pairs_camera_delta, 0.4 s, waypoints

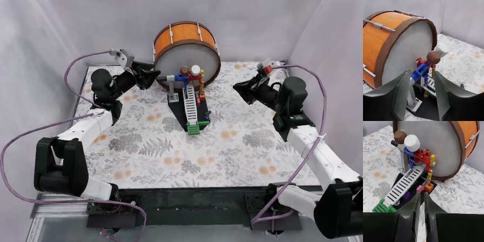R 203 -129 739, -67 -59 46, 74 -58 33, 5. L -101 -192 747, 75 -64 19, 65 64 -41, 36. Camera 853, -2 -51 -86

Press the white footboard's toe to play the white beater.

R: position x=+0 y=+1 z=+2 rotation rx=-0.4 ry=-0.1 rz=-0.2 grip=+1 | L: position x=-4 y=+1 z=+10 rotation rx=-0.6 ry=-1.1 rz=+0.3 grip=+1
